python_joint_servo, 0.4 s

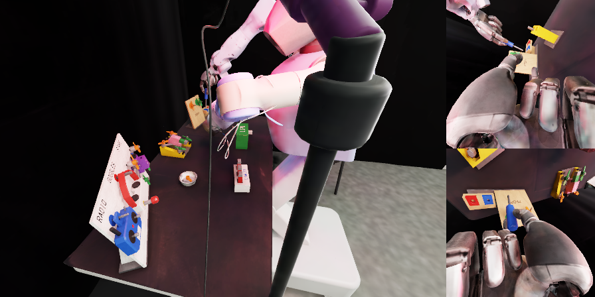R joints 148 -22 -96 92 -1 -9 -15, 519 -375 208, 4 15 -99, -58 81 10, 18, tips -49 -75 197, -46 -102 198, -28 -75 101, -8 -76 93, 11 -84 84. L joints 95 -19 -30 89 28 -22 -2, 429 -142 146, -7 -99 -11, 36 8 -93, 33, tips -49 74 196, -47 116 195, -28 79 96, -7 80 91, 13 87 82. Camera 236 816 597, 12 -82 -55, -99 -15 0
right.servo_j([2.577, -0.379, -1.679, 1.610, -0.017, -0.152, -0.266])
right.gripper.move(0.018)
right.move_thumb(-0.049, -0.075, 0.197)
right.move_index(-0.046, -0.102, 0.198)
right.move_middle(-0.028, -0.075, 0.101)
right.move_ring(-0.008, -0.076, 0.093)
right.move_little(0.011, -0.084, 0.084)
left.servo_j([1.657, -0.323, -0.529, 1.560, 0.496, -0.387, -0.033])
left.gripper.move(0.033)
left.move_thumb(-0.049, 0.074, 0.196)
left.move_index(-0.047, 0.116, 0.195)
left.move_middle(-0.028, 0.079, 0.096)
left.move_ring(-0.007, 0.080, 0.091)
left.move_little(0.013, 0.087, 0.082)

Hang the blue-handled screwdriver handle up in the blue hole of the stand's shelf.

right.servo_j([2.524, -0.361, -1.686, 1.550, -0.013, -0.146, -0.303])
right.gripper.move(0.010)
right.move_middle(-0.028, -0.074, 0.101)
left.servo_j([1.692, -0.302, -0.573, 1.568, 0.412, -0.418, 0.002])
left.gripper.move(0.036)
